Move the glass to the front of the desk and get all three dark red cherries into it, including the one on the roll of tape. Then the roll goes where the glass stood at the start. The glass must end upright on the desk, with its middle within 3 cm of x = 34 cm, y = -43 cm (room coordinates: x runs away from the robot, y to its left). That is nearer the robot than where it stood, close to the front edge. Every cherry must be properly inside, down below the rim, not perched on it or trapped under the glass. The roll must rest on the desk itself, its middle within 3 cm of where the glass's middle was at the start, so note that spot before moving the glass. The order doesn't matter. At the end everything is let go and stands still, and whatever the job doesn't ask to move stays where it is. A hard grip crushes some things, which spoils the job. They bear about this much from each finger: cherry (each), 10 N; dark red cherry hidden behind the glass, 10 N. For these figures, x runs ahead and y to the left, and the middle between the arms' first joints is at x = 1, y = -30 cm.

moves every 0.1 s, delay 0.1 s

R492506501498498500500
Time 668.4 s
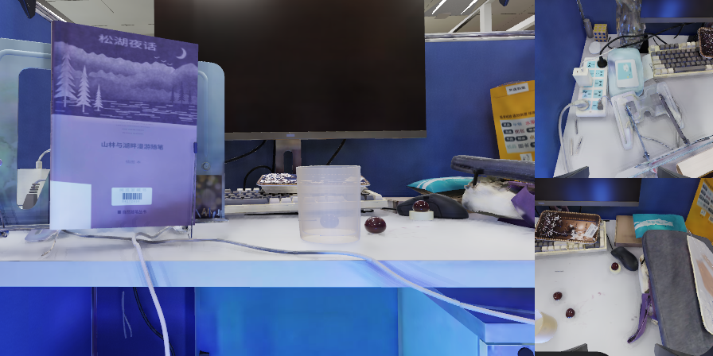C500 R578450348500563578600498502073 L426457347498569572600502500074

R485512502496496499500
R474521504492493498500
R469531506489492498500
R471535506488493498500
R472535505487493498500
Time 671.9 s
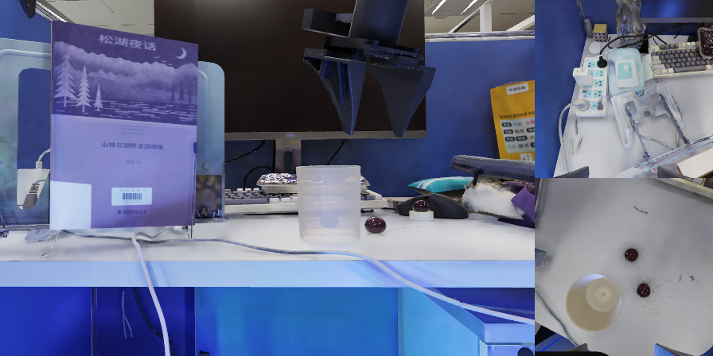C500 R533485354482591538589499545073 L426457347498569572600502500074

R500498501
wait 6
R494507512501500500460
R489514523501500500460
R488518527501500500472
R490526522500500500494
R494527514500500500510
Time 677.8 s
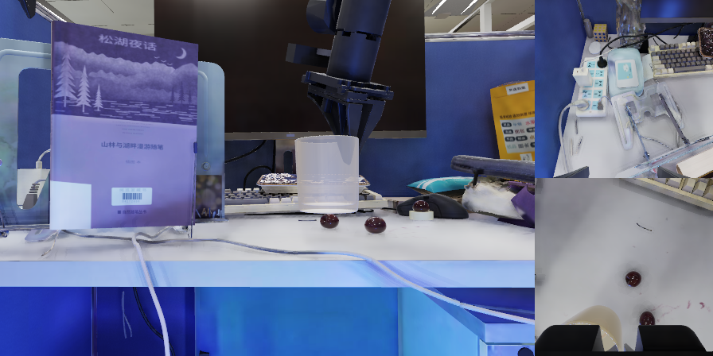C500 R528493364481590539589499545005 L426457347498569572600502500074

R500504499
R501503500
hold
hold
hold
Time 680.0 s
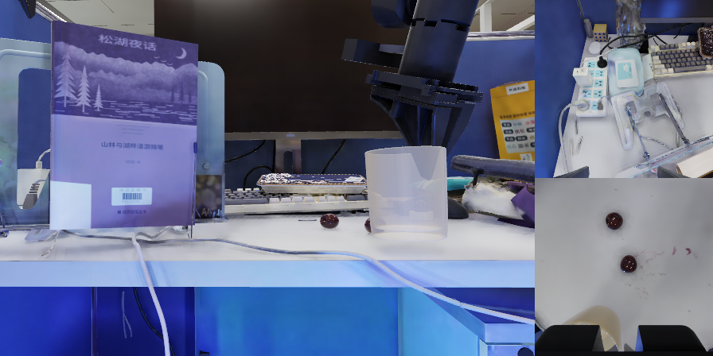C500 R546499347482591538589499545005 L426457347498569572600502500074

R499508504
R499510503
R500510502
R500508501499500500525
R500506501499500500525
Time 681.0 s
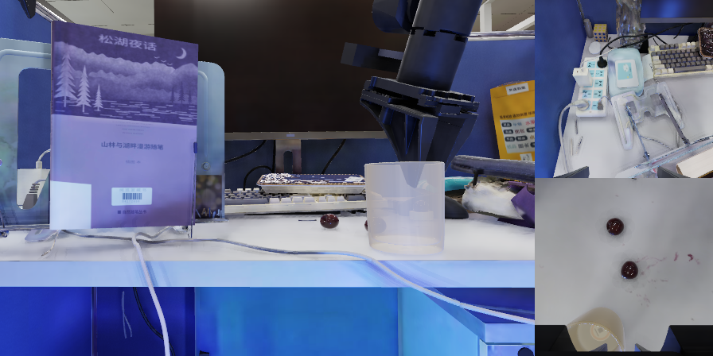C500 R545501348480590540589499546030 L426457347498569572600502500074

R502506498
R502505498
R501503499
hold
hold
R500498501
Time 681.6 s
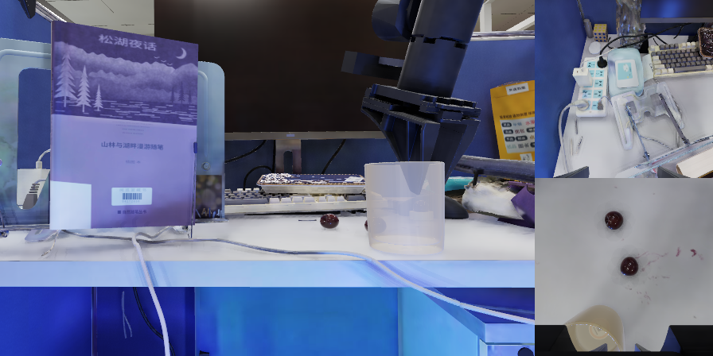C500 R545502348481591538589500545030 L426457347498569572600502500074

hold
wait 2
R500487499
R500475499
R498456506500502500500
R496442511500503500500
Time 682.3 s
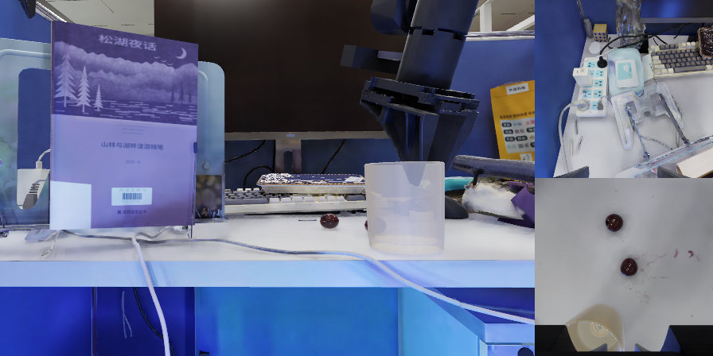C500 R545497349481591537589500545030 L426457347498569572600502500074

R494462520498505499500
R493495524494507498500
R495527519489509496500
R498535511488508495500
R500528506492507496514
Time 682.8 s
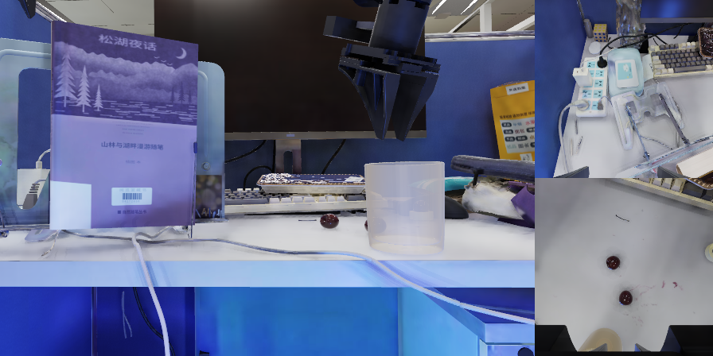C500 R540491361482592536591501541030 L426457347498569572600502500074

R500516507498505498514
R499512509501504499508
R499513510502503499500
R499514510502503499500
R499513510502503499500
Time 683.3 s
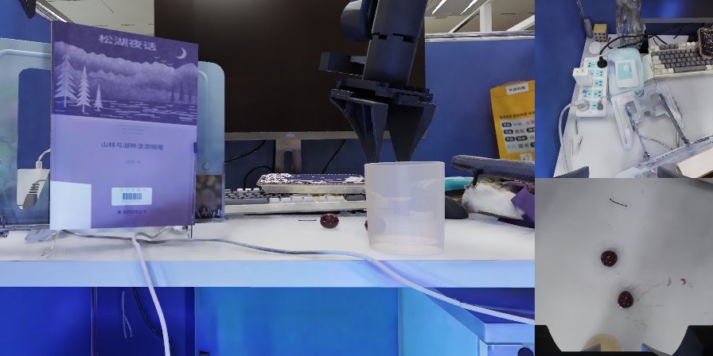C500 R540496362484593533592502539044 L426457347498569572600502500074

R499513508502503498500
R500513508502503498500
R500514507502503498500
R500513506501503499500
R500511504501503499500
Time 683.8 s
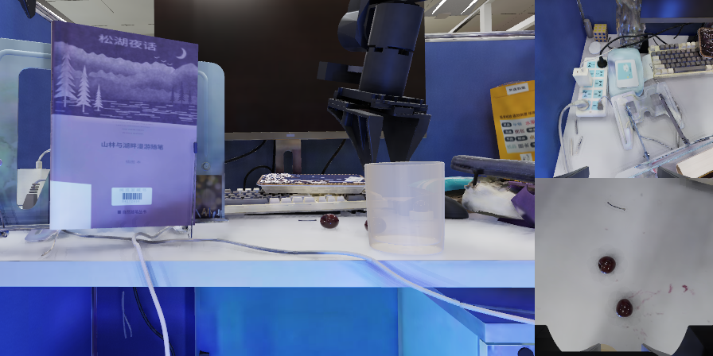C500 R539498365484593534592501539044 L426457347498569572600502500074

R501510502
R501508501
R501508500
R502508500
R502508499
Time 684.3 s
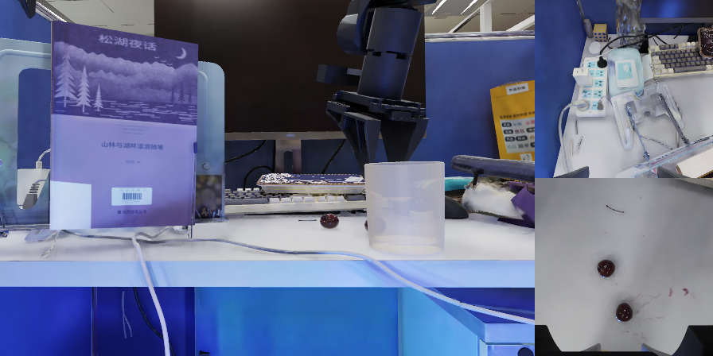C500 R539499365485592535593501538044 L426457347498569572600502500074

R501506499
R500503500
hold
hold
hold
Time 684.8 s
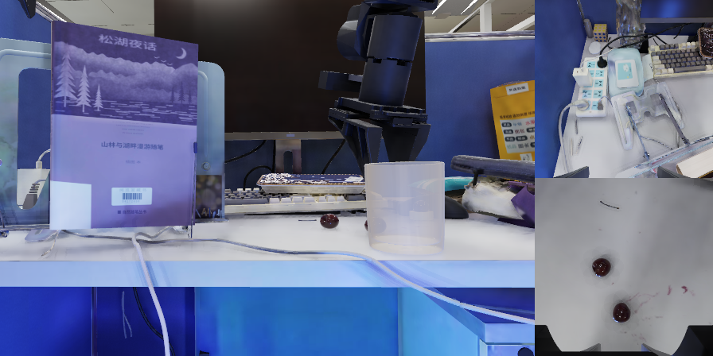C500 R540501365486593535593500536044 L426457347498569572600502500074

hold
R498510506
R496518511
R496519511
R496518510
R496512510
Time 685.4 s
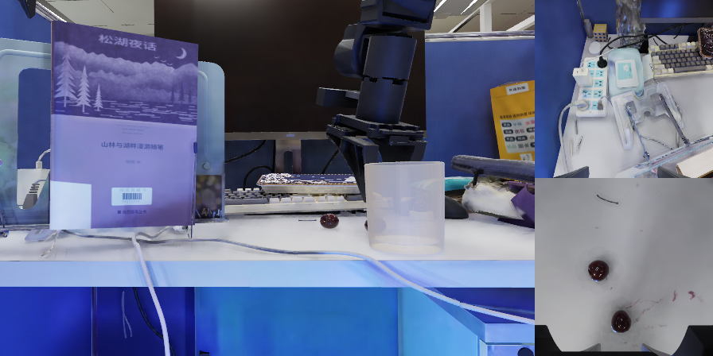C500 R539508367487594533593500536044 L426457347498569572600502500074

R496510510503499501500
R497511508
R498512505
R499512503
R499511502
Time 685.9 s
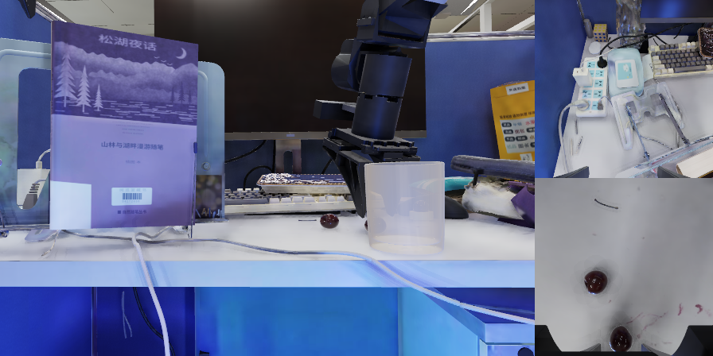C500 R538512370486593535593500536044 L426457347498569572600502500074

R499510502
R499510502
R500508501
R500505500
R500503499
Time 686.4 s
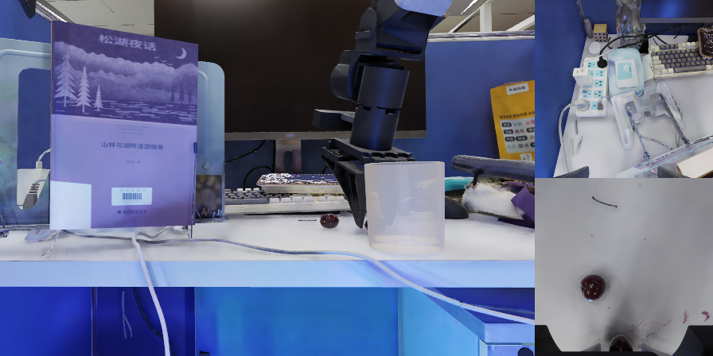C500 R538515370486592536593500536044 L426457347498569572600502500074

R500502499
R500502499
R500502498
R501502498
R501501498
R500500499
hold
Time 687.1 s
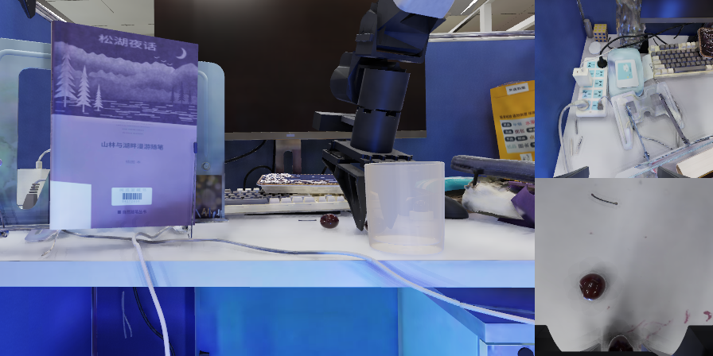C500 R538515370486593535593500536044 L426457347498569572600502500074

hold
R500500500500500500479
R500500500500500500478
R500500500500500500490
hold
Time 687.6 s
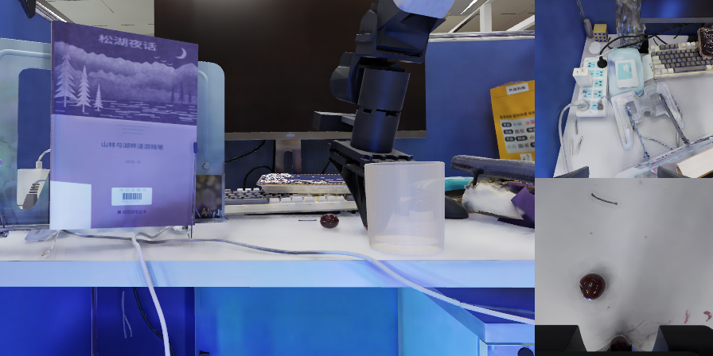C500 R538515370486593535593500536022 L426457347498569572600502500074

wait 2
R500490500
R500480500
R500460498
R500441497501499500500
R499425492502498501500
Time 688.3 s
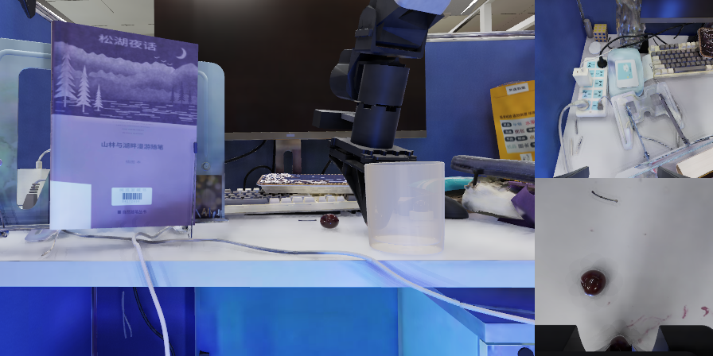C500 R538511370487594533593500536022 L426457347498569572600502500074

R500415485502497501500
R501431484501497501500
R500446474501496500500
R501462462499496499500
R501474460497496499500
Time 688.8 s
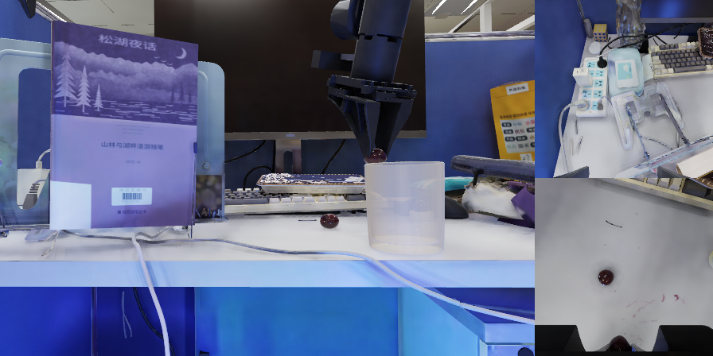C500 R538491366486593535592499539022 L426457347498569572600502500074

R501482460498496500500
R501489466
R501494468501498501500
R498492480503498501500
R496489488505499502500
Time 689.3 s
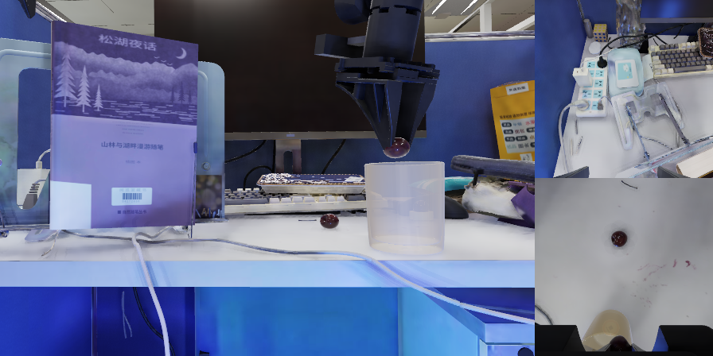C500 R539491351487595528590499543022 L426457347498569572600502500074

R496488492506499503500
R497488492506500503500
R497488492505500503500
R496488493505500503500
R496489494505500503500
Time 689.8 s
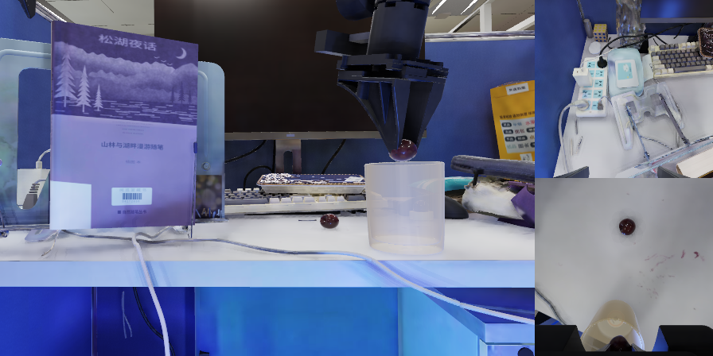C500 R539492347486595529589499545022 L426457347498569572600502500074

R497489493505500503500
R497489493505500503500
R497488496505501503500
R496487499504501503500
R496486501504501503500
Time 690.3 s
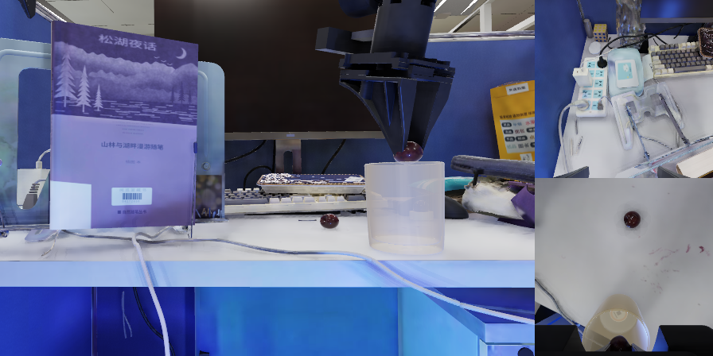C500 R539493344486595529589499546022 L426457347498569572600502500074

R497487501504501503500
R497487502504501503500
R497487501504501502500
R497488501504501502500
R498491501503501502500
R499495502
hold
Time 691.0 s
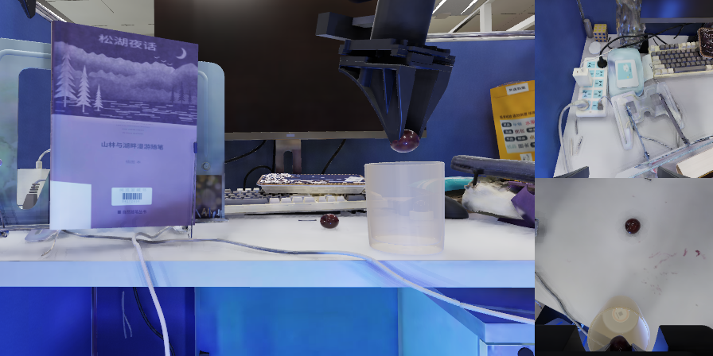C500 R538489344484593533589500545022 L426457347498569572600502500074

hold
hold
R499513501
R497522502
R497529501
R498524499
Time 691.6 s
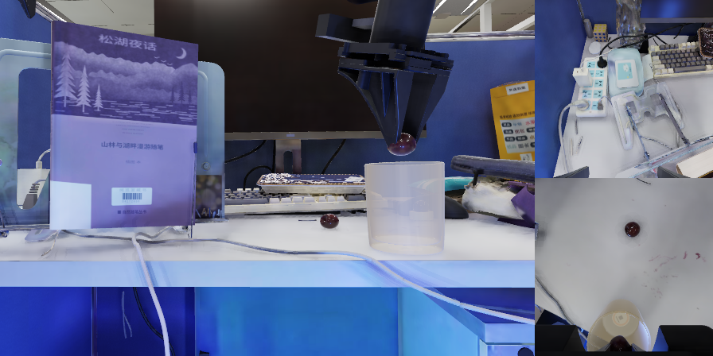C500 R538492345483593534589500545022 L426457347498569572600502500074

R498523500
R498523501
R499525499
R499525498497500498500
R499523498497500498500
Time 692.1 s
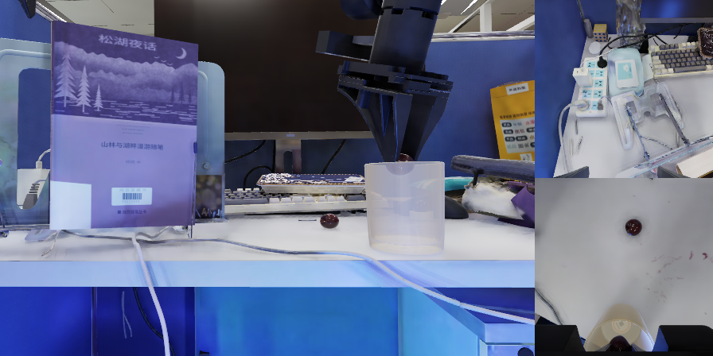C500 R537497345483592535589500545022 L426457347498569572600502500074

R499522498497500498500
R501522497497500498500
R502522497497500498500
R502520497497500498500
R502517497497500498507
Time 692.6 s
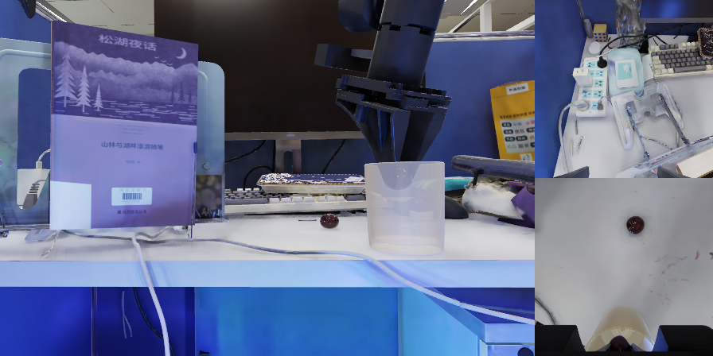C500 R537500346482592535589500545022 L426457347498569572600502500074

R502514497497499498507
R502513496497499498500
R502513496496500498500
R502513495496500498500
R502512495497500498500
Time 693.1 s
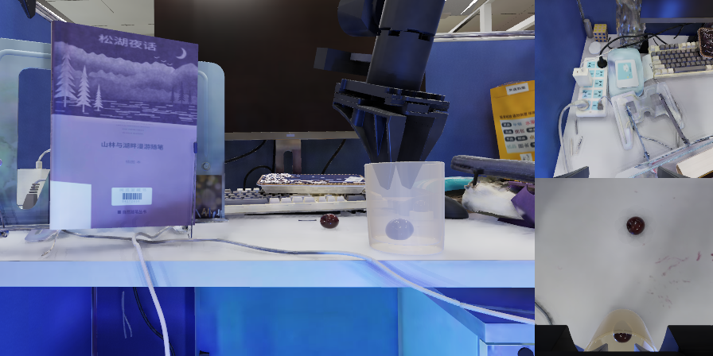C500 R537502346483592534589500545029 L426457347498569572600502500074

R502508496
R501503499
hold
hold
hold
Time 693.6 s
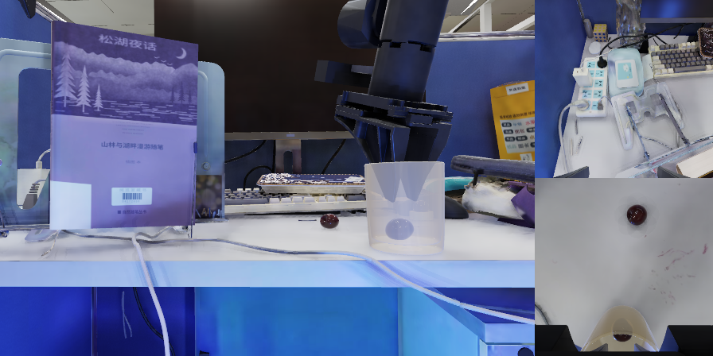C500 R537504345484593533589500545029 L426457347498569572600502500074

hold
R500490500
R500481499
R501461498
R501444499
R498445511
R496453521
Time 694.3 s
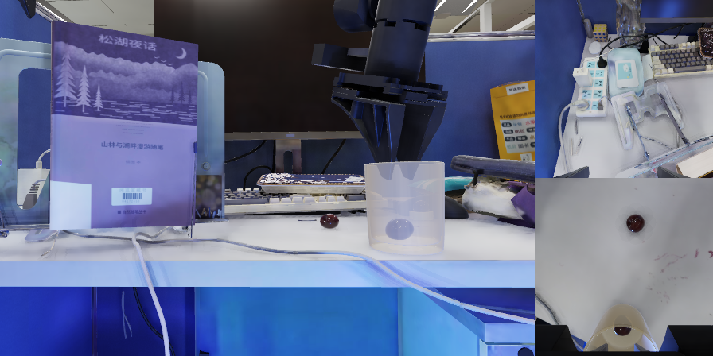C500 R536494347483593534589500545029 L426457347498569572600502500074

R497469521
R496494523497500498515
R498511524495500498515
R498514527496500498508
R497515532501501500500
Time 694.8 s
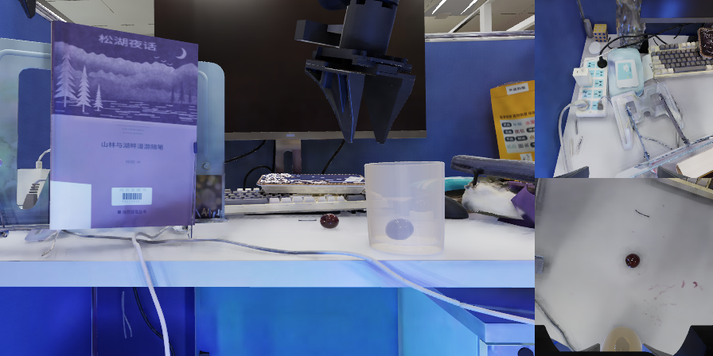C500 R531490360483592535590500544046 L426457347498569572600502500074

R496513531504501502500
R496511530506501503500
R495507529506501503500
R495505528507501503500
R496502525507500503500
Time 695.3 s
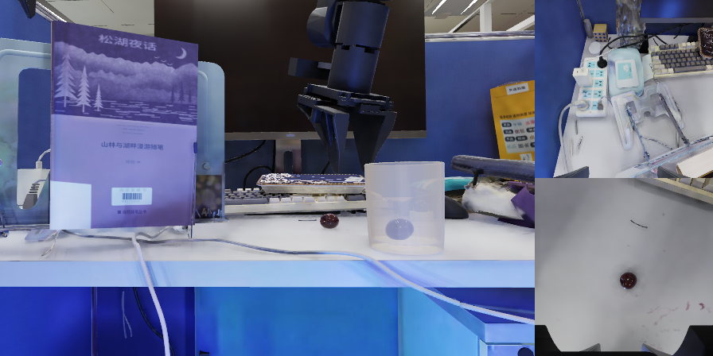C500 R529497368483591537590500543045 L426457347498569572600502500074

R497502521506500503500
R498501519505501503500
R499501517505501502500
R499501516504501502500
R500501515504501502500
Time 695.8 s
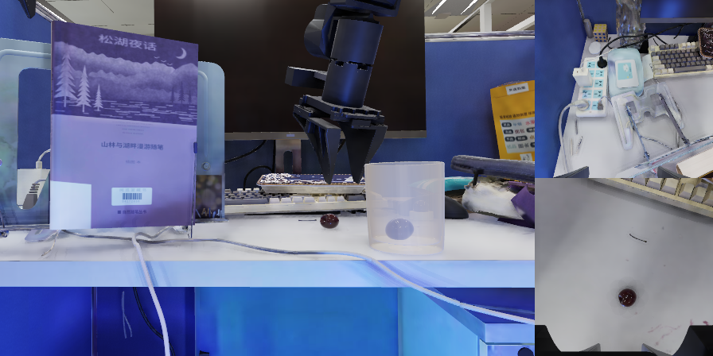C500 R527500372481589541590500543045 L426457347498569572600502500074

R500501515504501502500
R501500514503501502500
R501499511503500501500
R502498509
R502496508
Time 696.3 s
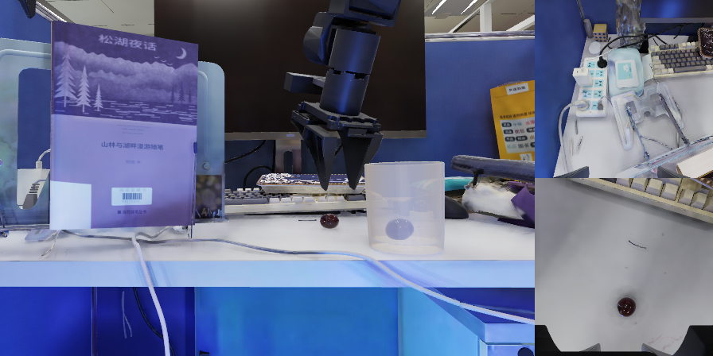C500 R526502375481588542591499542045 L426457347498569572600502500074

R502495507
R502496506
R502496506
R502496505
R502497504
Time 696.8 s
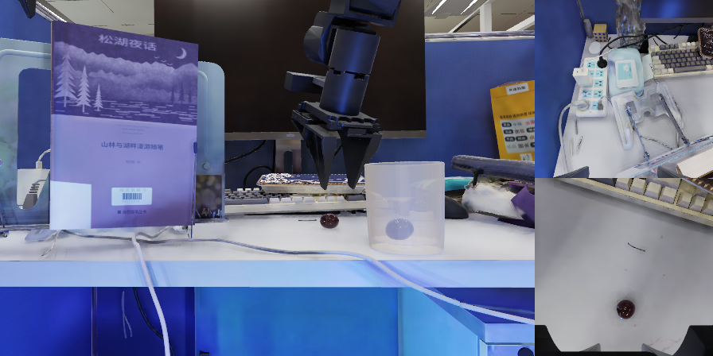C500 R527501376480588544591499542045 L426457347498569572600502500074

R501498502
hold
hold
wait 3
R497510507
R495518514
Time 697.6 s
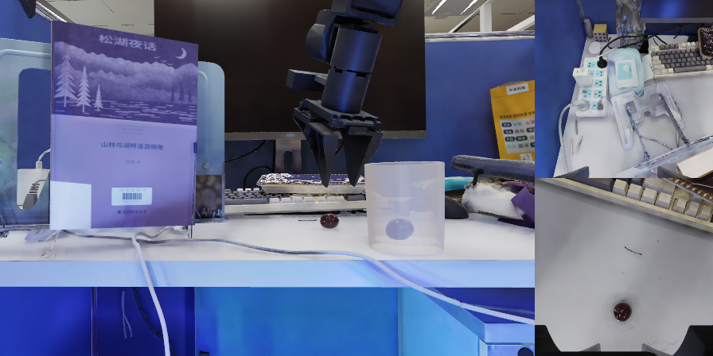C500 R527501377480587544591499542045 L426457347498569572600502500074

R495519514
R497522511
R498518507
R498514509
R498512509
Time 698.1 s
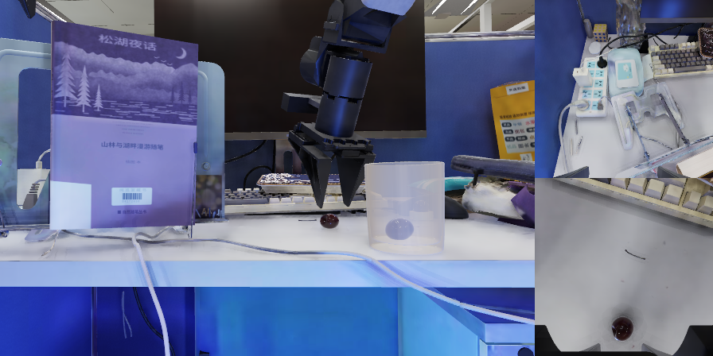C500 R525509381481588543591499542045 L426457347498569572600502500074

R498511508
R499509507
R499508506
R499508506
R499508506
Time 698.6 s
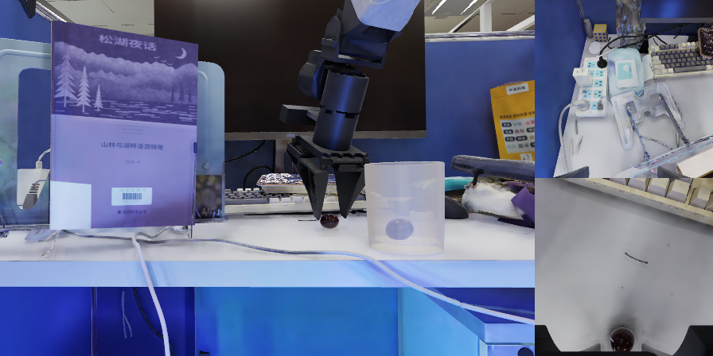C500 R525513382481588543591499542045 L426457347498569572600502500074

R500507505
R500504504
R501502503
R501500503
R501501502
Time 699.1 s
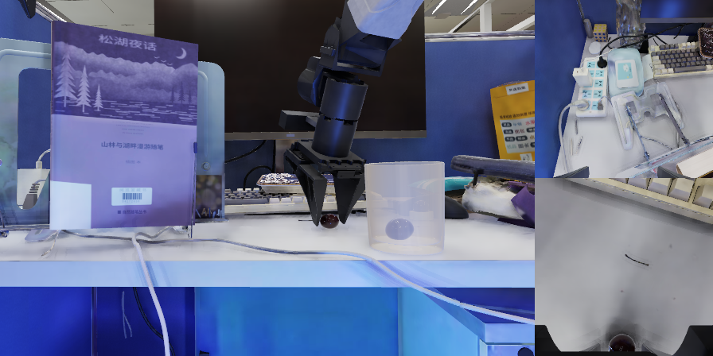C500 R524515383481588544591499542045 L426457347498569572600502500074

hold
hold
hold
hold
hold
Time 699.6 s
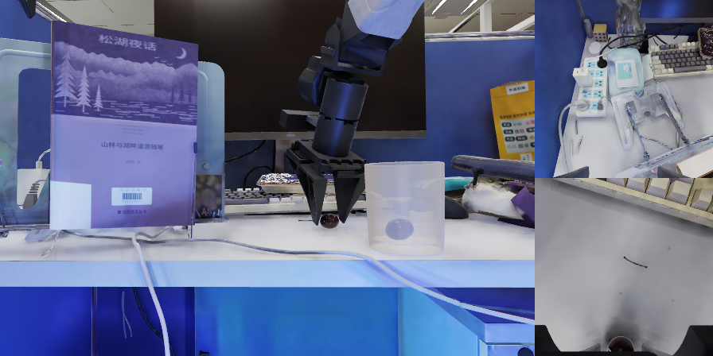C500 R525515384480587545591499542045 L426457347498569572600502500074

hold
hold
R500501499499500500479
R500502499499500500479
R500501499499500500491
hold
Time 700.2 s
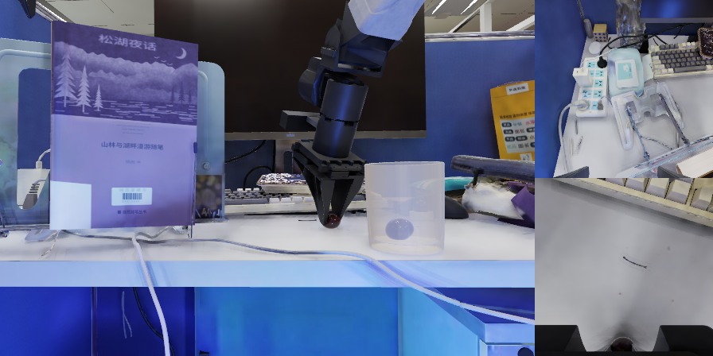C500 R525515384481588544591499542023 L426457347498569572600502500074

hold
R499500499
R500490499
R500481499
R500464499
R500450498
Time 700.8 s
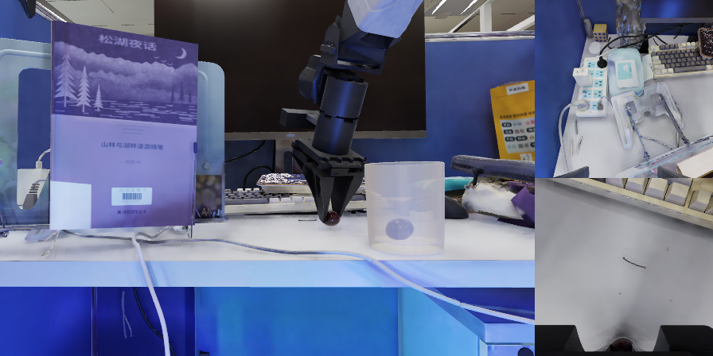C500 R524512384481588544591499542023 L426457347498569572600502500074

R503440490497499499500
R505435482494499498500
R511449466492498497500
R515467452490498496500
R517486443488498495500
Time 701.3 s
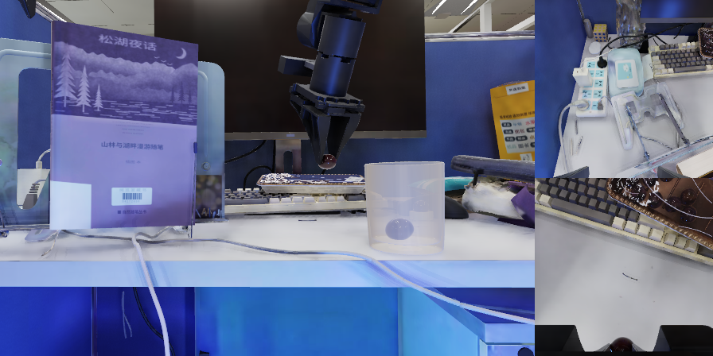C500 R525491383481588544591499542023 L426457347498569572600502500074

R516490442491498497500
R514487447496498499500
R511485452
R506483459503498502500
R503484466505498502500
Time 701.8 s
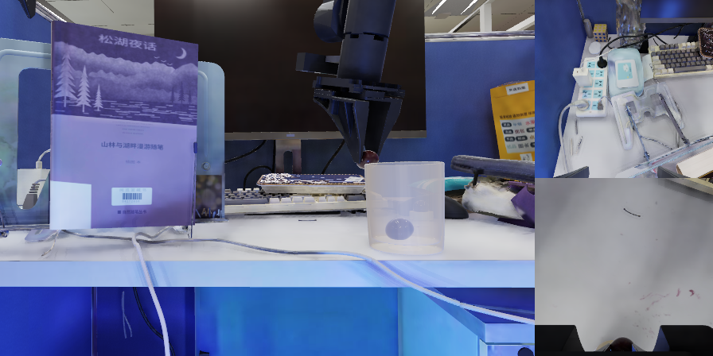C500 R534492361486594531590499543023 L426457347498569572600502500074

R502487470504498502500
R502489475504498502500
R502490480504499502500
R501491483504499502500
R500490485504499502500
